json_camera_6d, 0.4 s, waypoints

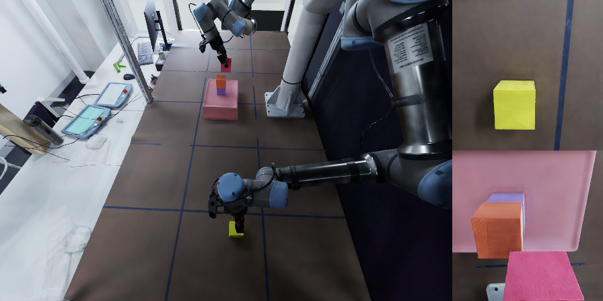R 5 -542 1143, 45 53 73, 6 -82 56, 55. L 61 273 763, 16 57 81, 0 -82 57, 87. Camera 921, 0 -57 -82
{"right": {"position": [0.005, -0.542, 1.143], "rotation": [-0.894, 0.209, 0.397, 0.057, -0.825, 0.563], "gripper": 0.055}, "left": {"position": [0.061, 0.273, 0.763], "rotation": [-0.986, 0.094, 0.134, 0.000, -0.819, 0.573], "gripper": 0.087}}

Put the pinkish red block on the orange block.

{"right": {"position": [-0.006, -0.508, 1.121], "rotation": [-0.895, 0.210, 0.394, 0.055, -0.824, 0.565], "gripper": 0.015}, "left": {"position": [0.077, 0.300, 0.751], "rotation": [-0.986, 0.099, 0.137, -0.003, -0.820, 0.572], "gripper": 0.088}}
